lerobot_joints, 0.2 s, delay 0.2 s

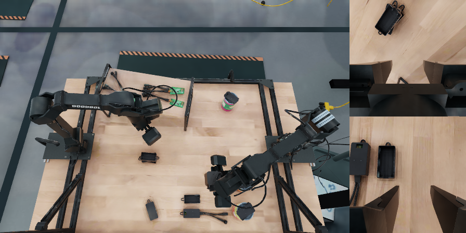R joints 32 95 61 -31 15 26, -163 -114 107, -1 49 -87, 100 4 1, 33. L joints 11 90 71 -59 3 -29, 39 141 146, -3 -21 -98, 79 59 -15, 53. Camera -301 31 1027, 42 0 -91, 1 -100 1
{"right_j1.pos": 32.2, "right_j2.pos": 95.2, "right_j3.pos": 60.9, "right_j4.pos": -30.6, "right_j5.pos": 14.7, "right_j6.pos": 26.0, "right_grip.pos": 42, "left_j1.pos": 10.6, "left_j2.pos": 90.0, "left_j3.pos": 70.8, "left_j4.pos": -59.0, "left_j5.pos": 3.4, "left_j6.pos": -28.9, "left_grip.pos": 67}

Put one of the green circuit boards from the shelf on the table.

{"right_j1.pos": 32.2, "right_j2.pos": 95.2, "right_j3.pos": 60.9, "right_j4.pos": -30.6, "right_j5.pos": 14.7, "right_j6.pos": 26.0, "right_grip.pos": 40, "left_j1.pos": 23.9, "left_j2.pos": 86.8, "left_j3.pos": 71.6, "left_j4.pos": -65.1, "left_j5.pos": 7.9, "left_j6.pos": -58.2, "left_grip.pos": 67}
